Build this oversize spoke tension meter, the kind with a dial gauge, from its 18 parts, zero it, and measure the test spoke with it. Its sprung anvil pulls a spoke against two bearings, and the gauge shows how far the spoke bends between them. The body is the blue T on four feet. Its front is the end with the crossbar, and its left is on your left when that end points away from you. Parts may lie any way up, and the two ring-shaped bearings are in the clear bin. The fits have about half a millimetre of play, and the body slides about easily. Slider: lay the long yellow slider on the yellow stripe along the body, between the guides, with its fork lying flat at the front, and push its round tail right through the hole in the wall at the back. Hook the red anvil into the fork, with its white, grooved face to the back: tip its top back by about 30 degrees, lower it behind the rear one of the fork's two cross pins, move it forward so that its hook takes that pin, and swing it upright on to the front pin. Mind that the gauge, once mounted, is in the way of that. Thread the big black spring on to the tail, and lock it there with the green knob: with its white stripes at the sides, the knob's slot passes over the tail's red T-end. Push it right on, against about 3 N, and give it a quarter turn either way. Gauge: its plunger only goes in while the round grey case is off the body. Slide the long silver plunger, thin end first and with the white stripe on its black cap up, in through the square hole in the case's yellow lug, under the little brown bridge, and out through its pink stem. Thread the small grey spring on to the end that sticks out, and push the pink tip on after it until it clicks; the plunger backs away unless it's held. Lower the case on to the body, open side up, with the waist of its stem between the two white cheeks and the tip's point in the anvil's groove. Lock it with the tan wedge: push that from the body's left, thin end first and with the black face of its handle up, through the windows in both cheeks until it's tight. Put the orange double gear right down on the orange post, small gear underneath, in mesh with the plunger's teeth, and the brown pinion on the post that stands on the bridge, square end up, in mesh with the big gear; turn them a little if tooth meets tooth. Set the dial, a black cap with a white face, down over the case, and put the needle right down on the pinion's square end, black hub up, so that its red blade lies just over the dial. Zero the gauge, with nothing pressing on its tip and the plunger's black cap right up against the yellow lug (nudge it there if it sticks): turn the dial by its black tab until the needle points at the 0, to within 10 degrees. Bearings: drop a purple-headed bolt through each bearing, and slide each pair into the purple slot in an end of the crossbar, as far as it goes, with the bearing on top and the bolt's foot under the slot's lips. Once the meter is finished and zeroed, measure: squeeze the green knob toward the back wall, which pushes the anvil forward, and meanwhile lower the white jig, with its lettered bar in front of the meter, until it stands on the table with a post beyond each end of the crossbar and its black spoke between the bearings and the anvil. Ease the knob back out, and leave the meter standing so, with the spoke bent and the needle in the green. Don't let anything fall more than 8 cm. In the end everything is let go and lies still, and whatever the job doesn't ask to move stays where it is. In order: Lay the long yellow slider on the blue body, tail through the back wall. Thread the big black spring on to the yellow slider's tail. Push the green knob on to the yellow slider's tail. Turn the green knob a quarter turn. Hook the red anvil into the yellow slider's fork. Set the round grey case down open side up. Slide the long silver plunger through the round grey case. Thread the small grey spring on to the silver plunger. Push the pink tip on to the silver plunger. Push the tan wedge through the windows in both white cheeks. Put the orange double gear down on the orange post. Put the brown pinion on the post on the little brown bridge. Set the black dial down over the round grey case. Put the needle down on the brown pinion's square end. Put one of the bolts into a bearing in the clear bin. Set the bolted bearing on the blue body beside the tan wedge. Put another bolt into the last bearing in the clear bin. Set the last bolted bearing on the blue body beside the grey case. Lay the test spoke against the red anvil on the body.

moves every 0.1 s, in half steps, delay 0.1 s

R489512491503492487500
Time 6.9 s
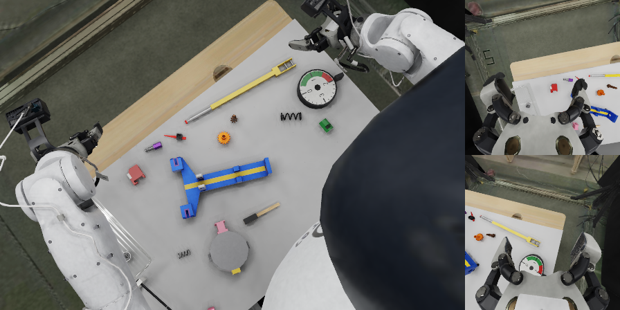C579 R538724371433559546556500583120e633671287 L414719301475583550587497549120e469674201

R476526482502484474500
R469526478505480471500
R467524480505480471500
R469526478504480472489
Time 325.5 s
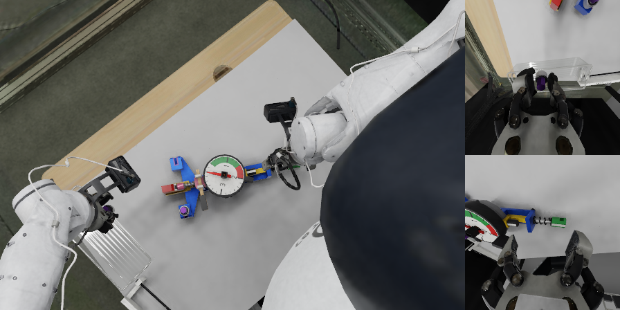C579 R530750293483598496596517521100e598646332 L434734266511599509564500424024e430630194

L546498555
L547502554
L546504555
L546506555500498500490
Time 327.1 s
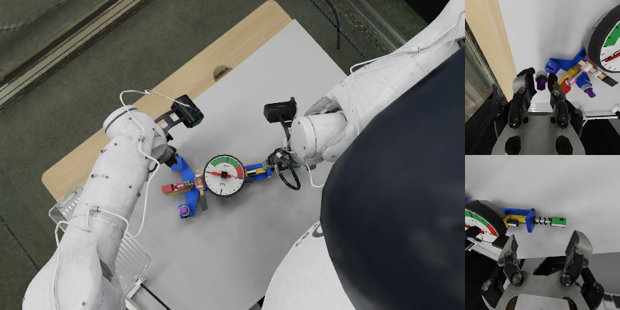C579 R530750293483598496596517521100e598646332 L462749302510599510566501425024e450645228

L508520499
L507518498
L507518498
L507518498
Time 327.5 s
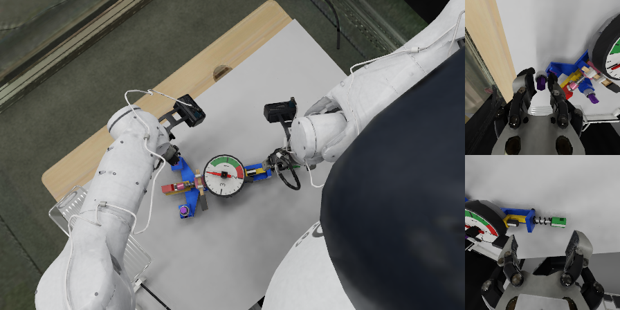C579 R530750293483598496596517521100e598646332 L463753303510599510566501425024e452647230

L507518498
L505512496
L505506494
L504504495
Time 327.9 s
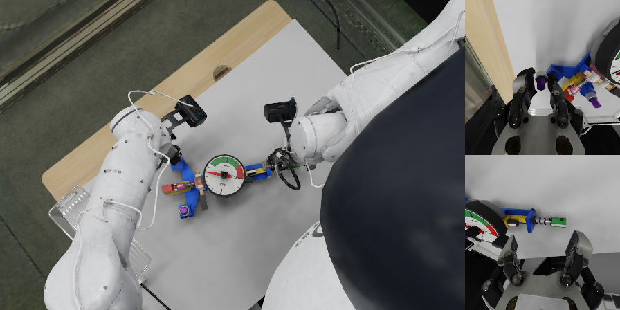C579 R530750293483598496596517521100e598646332 L463754303510599510566501425024e454648231

L504504495
L504504495
L504504495
L504504495
L502502497
L502502497
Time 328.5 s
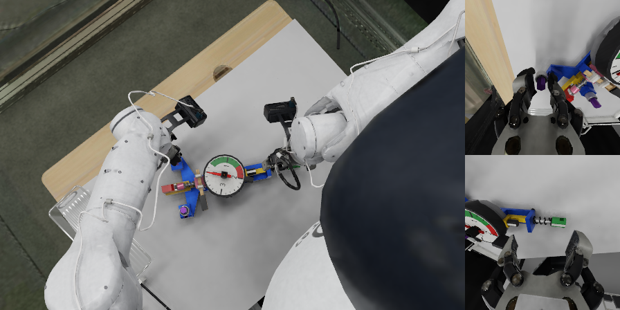C579 R530750293483598496596517521100e598646332 L464755302511599510566500425024e454648231

L502502497
L502502497
L502502497
L502500497
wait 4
L501506498
L504510495
L504514495499498502490
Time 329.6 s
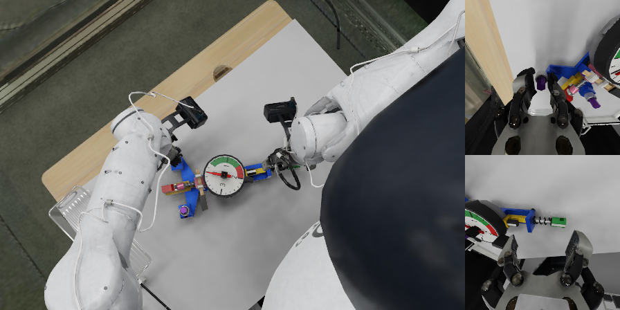C579 R530750293483598496596517521100e598646332 L464756302511599509566500425024e454648231

L504514495
L501508496
L498504499
hold
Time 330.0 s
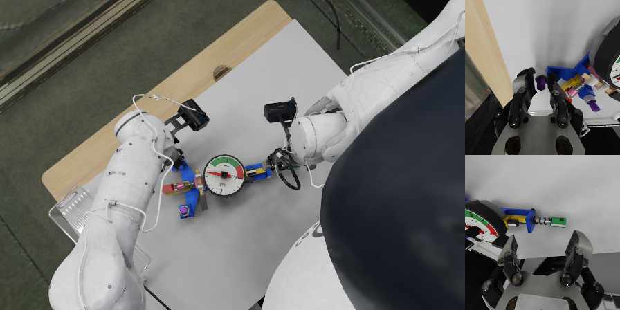C579 R530750293483598496596517521100e598646332 L465757301510599509566500425024e454649230

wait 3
L501500496503500500490
L502498491504500501490
L503498487
L504500485
L504500485
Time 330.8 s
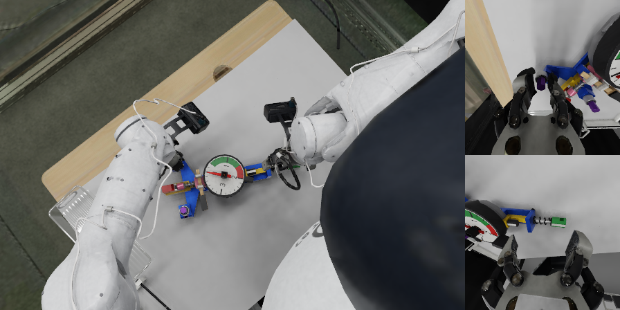C579 R530750293483598496596517521100e598646332 L465757299510599511566502425024e452649228

L504500485501500498490
L504500485
L504500485
L504500488
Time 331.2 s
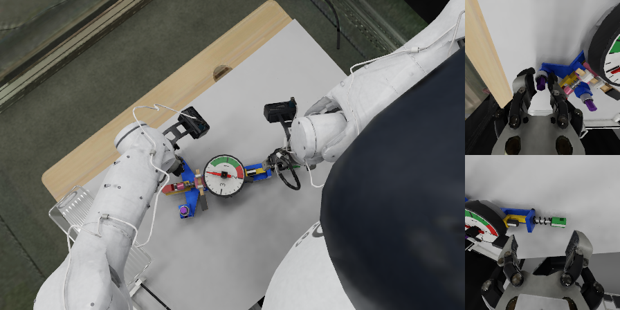C579 R530750293483598496596517521100e598646332 L465757297511599512567502425024e450649225

L503500487
L504498485500500497490
L503498487
L502498494
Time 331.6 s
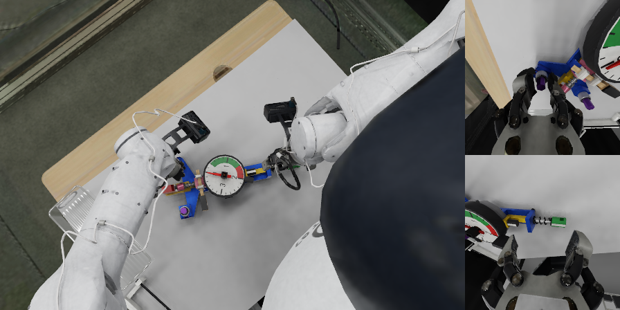C579 R530750293483598496596517521100e598646332 L466757294511599512566501425024e449649224

hold
hold
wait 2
L503500500500500500514
L503500500500500500512
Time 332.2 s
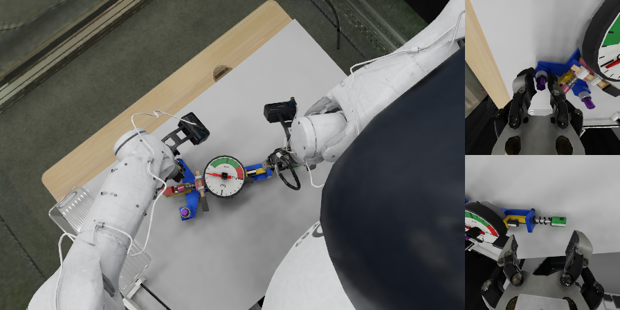C579 R530750293483598496596517521100e598646332 L466757294512599512567501425024e448649223

L502500501500500500509
hold
hold
L496500499
L496500499
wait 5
L497468498
L492436494
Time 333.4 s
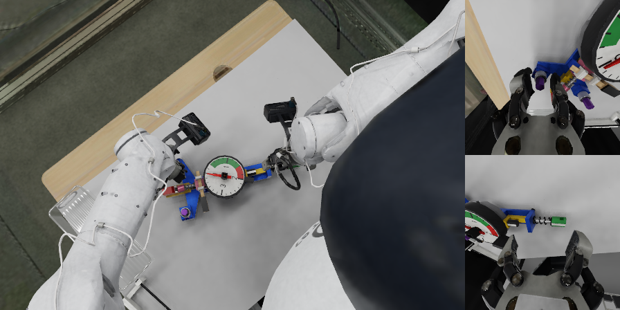C579 R530750293483598496596517521100e598646332 L466755292512599511567500425034e446647221

L487432487502508501500
L485446473503516502500
L483472449502524504500
L483492434501530506500
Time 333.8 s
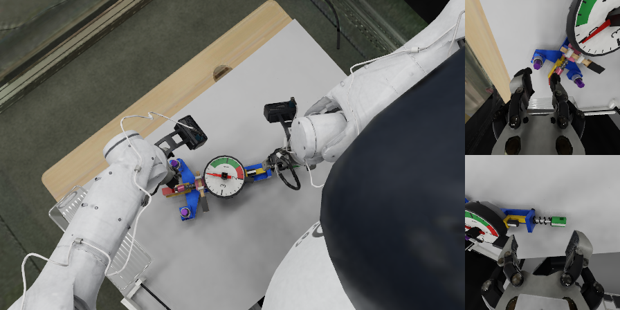C579 R530750293483598496596517521100e598646332 L463745287511599511559503419034e440642215

L490500444499524504500
L489500446499526504500
L486498439502532504500
L487500445500524503500
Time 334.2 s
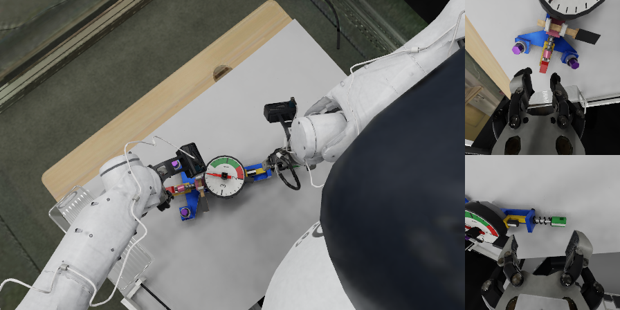C579 R530750293483598496596517521100e598646332 L460745274509599510540505409034e435638207

L490498444498522503500
L487498437499530504500
L489500446499524502500
L488500443498524503500
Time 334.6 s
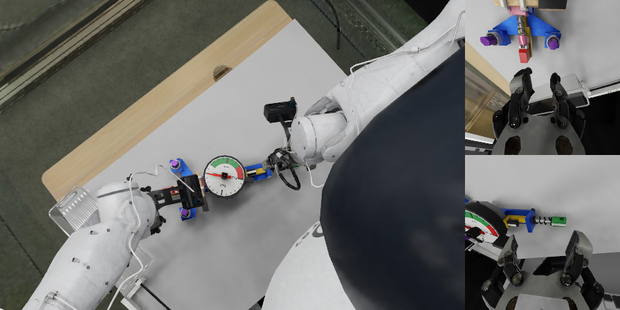C579 R530750293483598496596517521100e598646332 L458745263508599508524505403034e432634198

L483498437499530504500
L488500443498522503500
L487500445498522503500
L487498437500530503500
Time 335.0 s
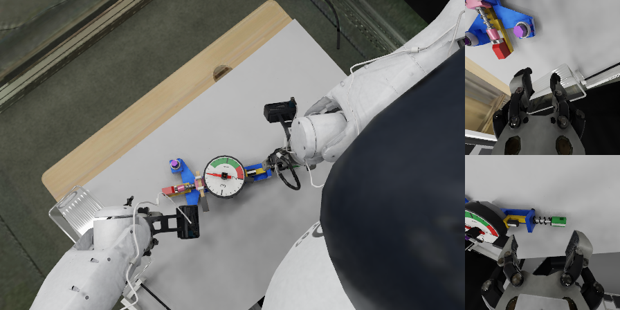C579 R530750293483598496596517521100e598646332 L455745252506600506505506400034e430630192

L488500443498524503500
L489500441496524502500e493468482
L486498436498530503500e491464478
L484500445498522503500
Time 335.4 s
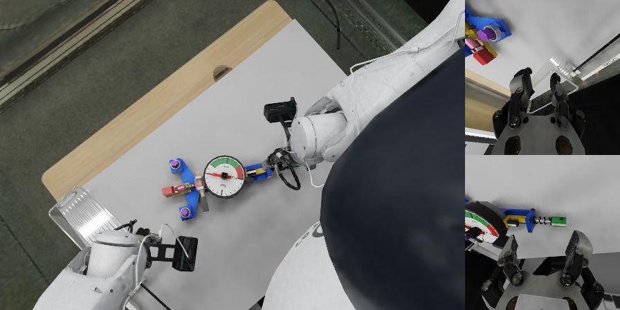C579 R530750293483598496596517521100e598646332 L452745239505600504484505401034e429625186

L487500445499522502500
L483498437499530504500
L488500443498522503500
L489500446497522500500
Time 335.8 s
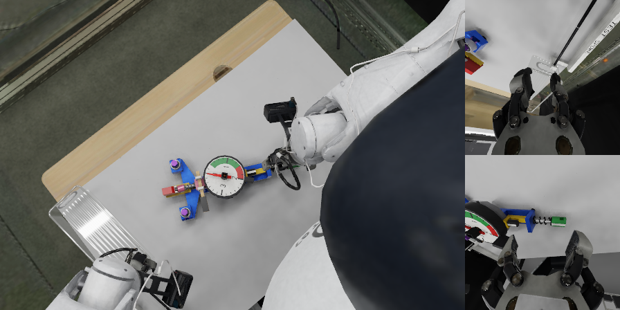C579 R530750293483598496596517521100e598646332 L449745228503600503467504406034e429620180

L483500437498530503500
L485500443498522503500
L490498447497520500500
L487498447499524502500
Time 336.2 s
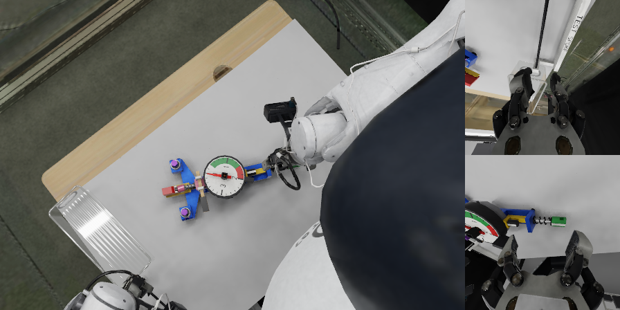C579 R530750293483598496596517521100e598646332 L446745217502600502449502414034e429617174

L487500447496522502500
L493500467497512500500
L495510484500506500500
L497520488500506500500
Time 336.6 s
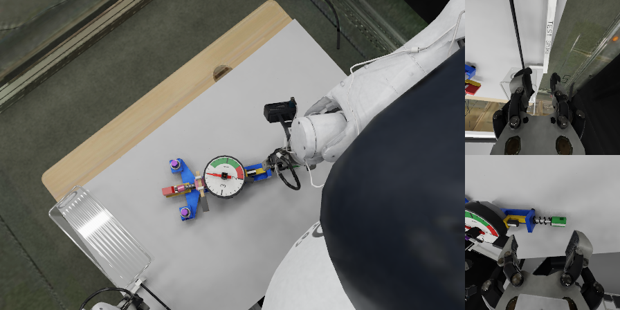C579 R530750293483598496596517521100e598646332 L445746210501600501440501420034e430615171

L497524485
L497520488497504500500
L496518489
L496516489499502502500
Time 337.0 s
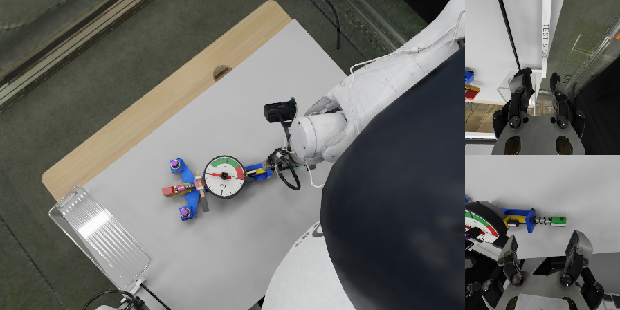C579 R530750293483598496596517521100e598646332 L444750208501600500438501422034e430617173

L497514490
L499514492499504502500
L498512493
L496508495
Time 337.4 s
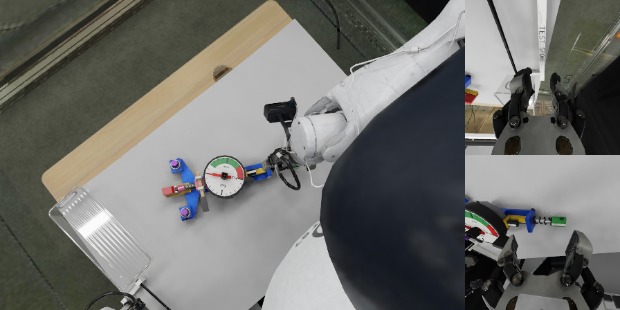C579 R530750293483598496596517521100e598646332 L444752207500600500436500423034e429618174

L498504496
hold
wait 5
L498516499
L500528500
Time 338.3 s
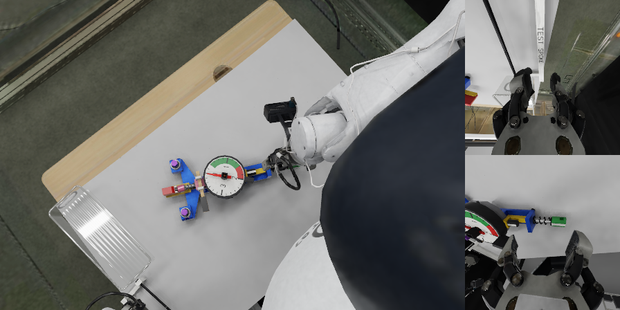C579 R530750293483598496596517521100e598646332 L444754206500600500436500423034e429619176

L502530504
L502524504
L500518503
L500516503
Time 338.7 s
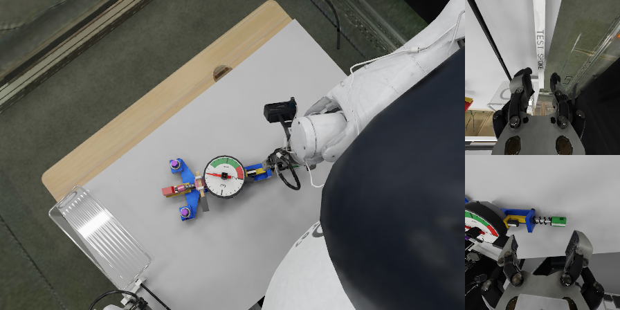C579 R530750293483598496596517521100e598646332 L444759206500600499436500423034e429623179

L500514503
L502514501
L502514501
L500512503
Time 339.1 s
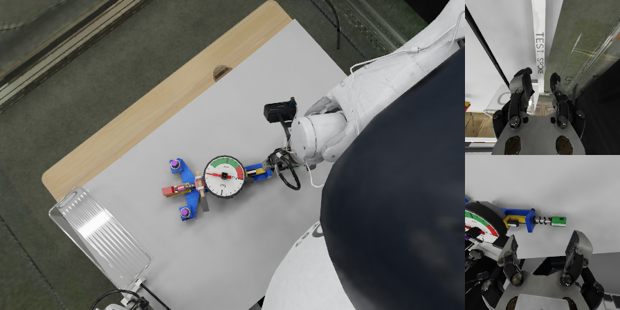C579 R530750293483598496596517521100e598646332 L444762206500600499436500423034e429625181

L500506503
hold
hold
hold
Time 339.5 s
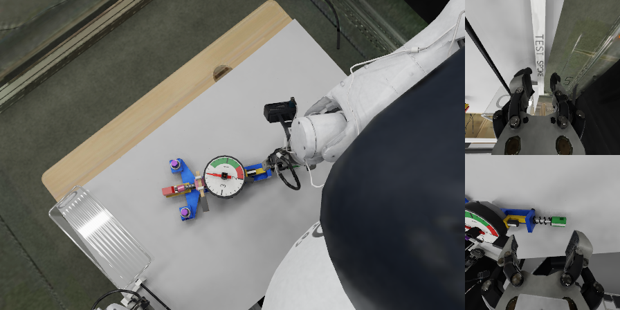C579 R530750293483598496596517521100e598646332 L444763207500600500436500423034e430626181

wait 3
L499498502500500500466
L500500500500500500466
L500500500500500500480
L500500500500500500488
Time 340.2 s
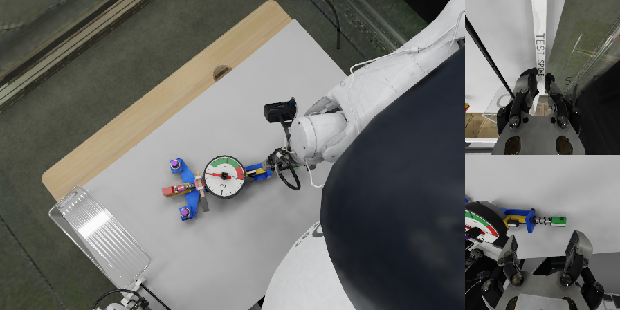C579 R530750293483598496596517521100e598646332 L444763207500600500436500423013e430626181

L500500500500500500488
L500500500500500500488
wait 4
L508476499
L517454498
L528438506
L534430511
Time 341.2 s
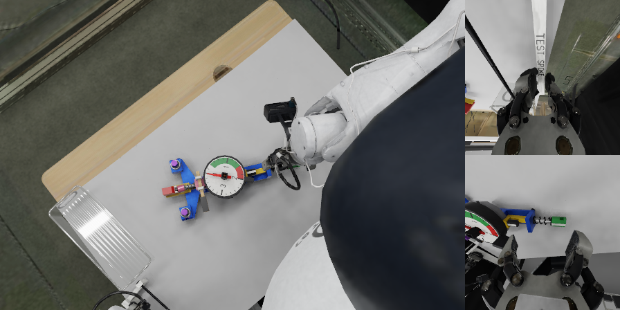C579 R530750293483598496596517521100e598646332 L447756206500600499436499423013e430621177

L526416525501504498490
L513406535501508498490
L501414558503512500490
L496428570503514500490
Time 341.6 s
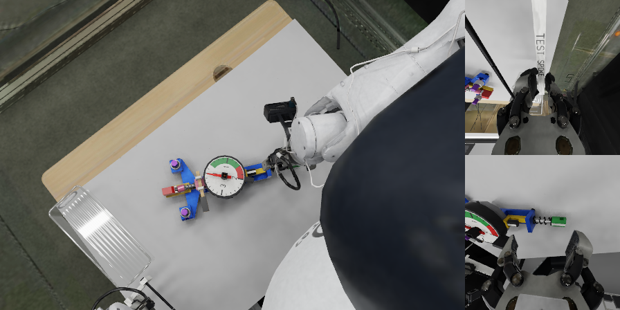C579 R530750293483598496596517521100e598646332 L451741211501600499433500426013e430613172

L493456578502516501490
L494478581503516502490
L493488575502516501490
L495492572500518500490
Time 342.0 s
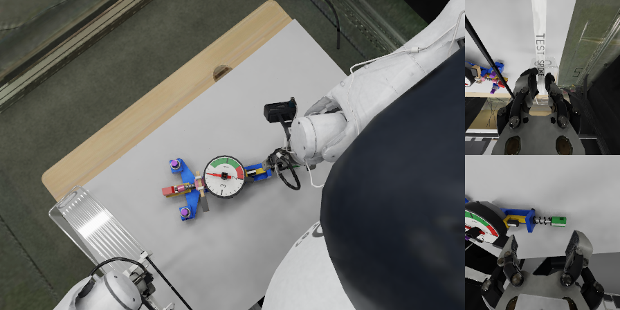C579 R530750293483598496596517521100e598646332 L451733227501600499425500434013e428609181

L494494576502518501490
L494496576500516503490
L496498545499510502490
L499500544500510500490
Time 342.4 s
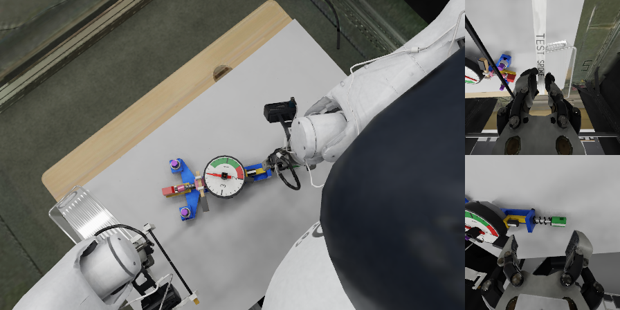C579 R530750293483598496596517521100e598646332 L450732241500600500418500443013e428609195

L498504559500514500490
L496504575502518501490
L496502542500510500490
L496504542500510500490
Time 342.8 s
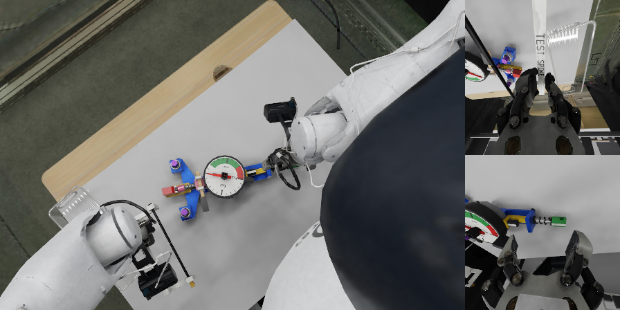C579 R530750293483598496596517521100e598646332 L449733252500600500413500451013e429610205

L498510559500514500490
L496510575502516501490
L497506543499510502490
L496508542499510502490
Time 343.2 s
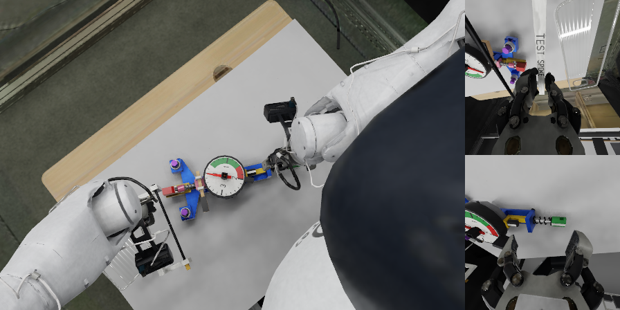C579 R530750293483598496596517521100e598646332 L449734263500600500409500459013e432611215

L496512558500514500490
L495514572502516501490
L496528565499514502490
L496542555499512502490
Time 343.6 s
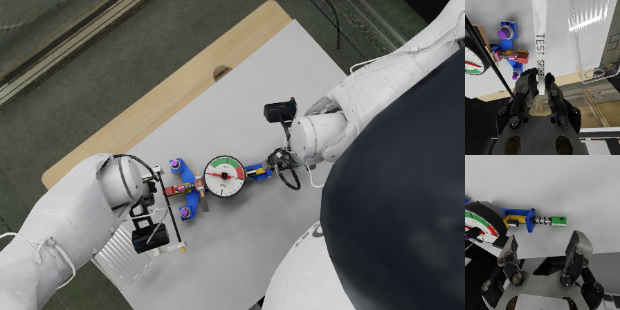C579 R530750293483598496596517521100e598646332 L449738276501600500405500469013e436615224

L496542545499510502490
L496540528500506500490
L497536518
L497532510499502502490
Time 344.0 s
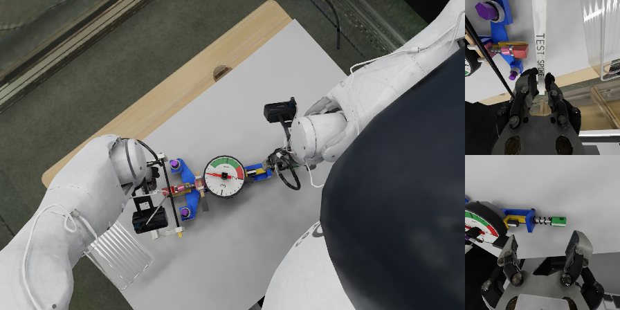C579 R530750293483598496596517521100e598646332 L448745282501600500404501474013e441621231

L498526509
L498522506500502500490
L498518503
L498516503499502502490
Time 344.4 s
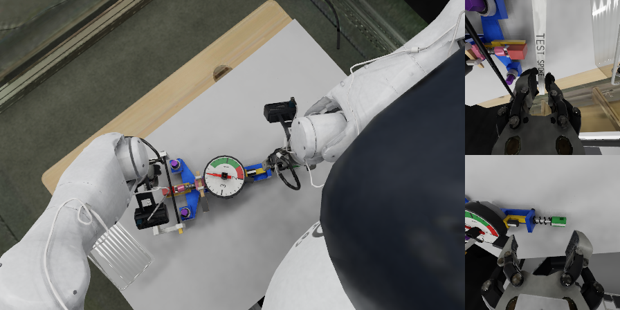C579 R530750293483598496596517521100e598646332 L448750284501600500403501475013e444626233

L498514503
L497514500
L497514500498502499490
L497510500
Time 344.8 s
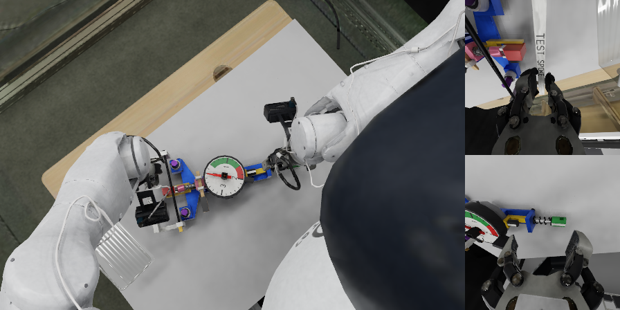C579 R530750293483598496596517521100e598646332 L448753285501600500403501476013e446628234

L496504499
hold
hold
hold
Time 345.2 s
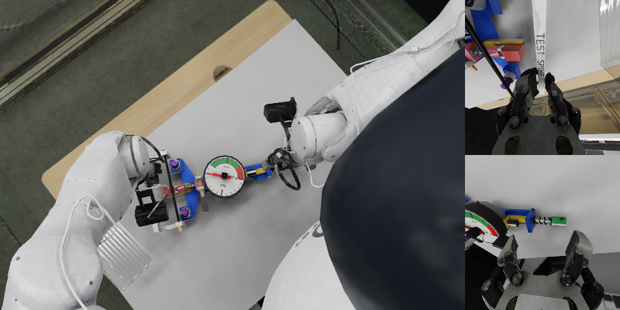C579 R530750293483598496596517521100e598646332 L448754286501600500403501476013e446630235

hold
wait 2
R500518500
R499530502498496499500
R503528500
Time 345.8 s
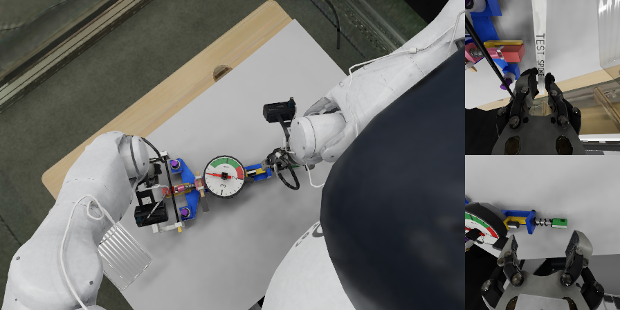C579 R530753293483598495596517522100e597646331 L448754285501600499403501476013e446630235

R502522501
R501522498e479498501
R502520497e478496503
R502510504
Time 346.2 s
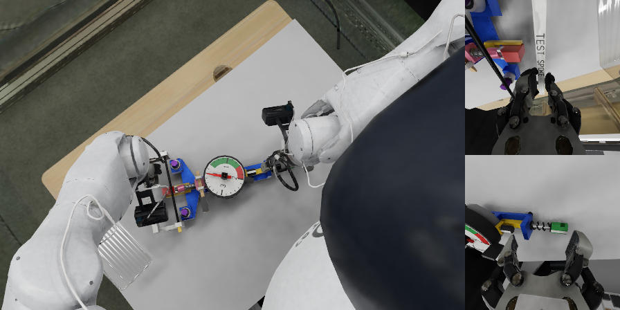C579 R530757293483598495596517523100e594647331 L448754285501600499403501476013e446630235

R500510503
R499512502
R500516500
R501516498
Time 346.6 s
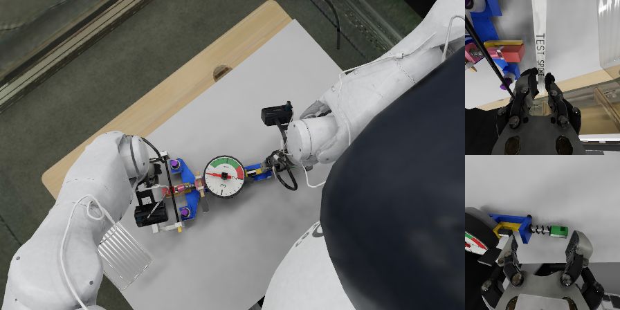C579 R530759293483598495596517523100e593647331 L448754285501600499403501476013e446630235

R501510498
R501504498
hold
hold
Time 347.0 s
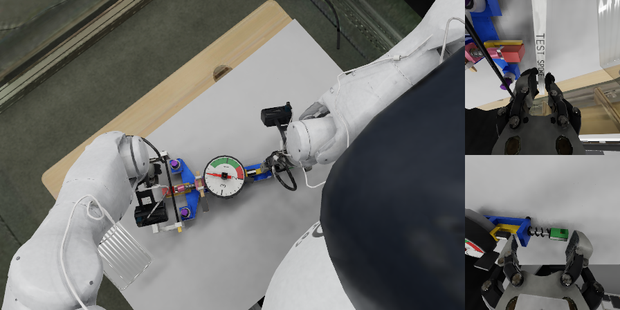C579 R530761293483599495596517523100e592648331 L448754285501600499403501476013e446630235

hold
R501500498500500500493
R501496498500500500493
R500496500500500500486
R499496502500500500486
R496496502502500501486
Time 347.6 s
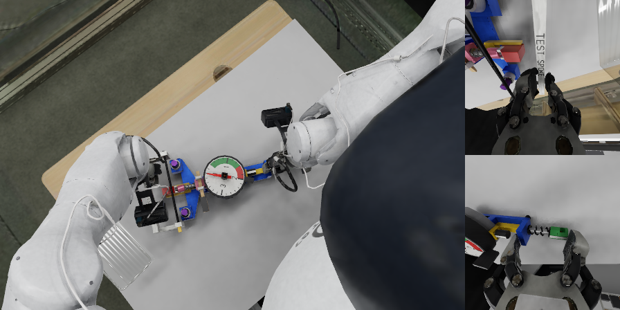C579 R530760293483598495596517523088e592648331 L448754285501600499403501476013e446630235

R498498503501500498486
R499500502501500498486e485492503
R499500502501500498486e485490503
R502500504501500498486
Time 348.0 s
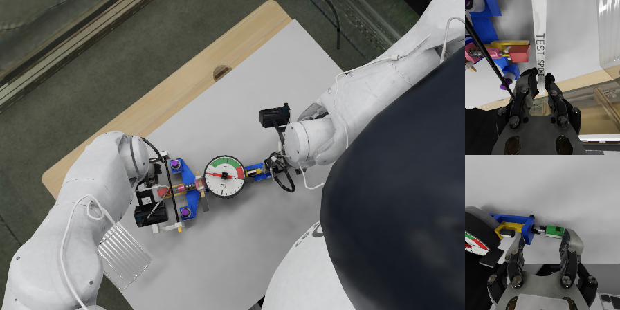C579 R528759292483598495596518523072e590647331 L448754285501600499403501476013e446630235

R500500503501500498486
R499500502501500498493
R499500502500500500493
R499500502500500500493
